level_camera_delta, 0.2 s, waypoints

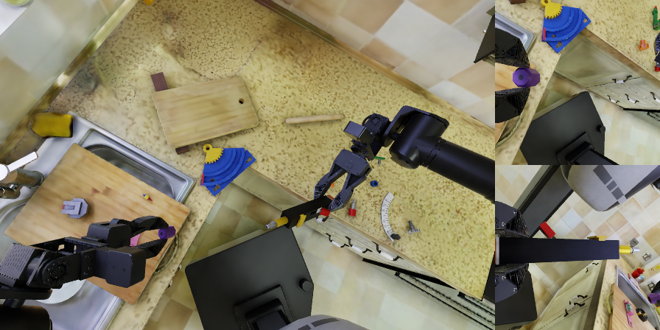R 302 663 24, -53 33 -78, -52 60 61, 32. L -107 619 -42, 54 84 10, -4 14 -99, 26. Camera 799, 14 97 19, 99 -14 0

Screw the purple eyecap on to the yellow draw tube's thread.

R500501501500500500468 L509495499500498498474
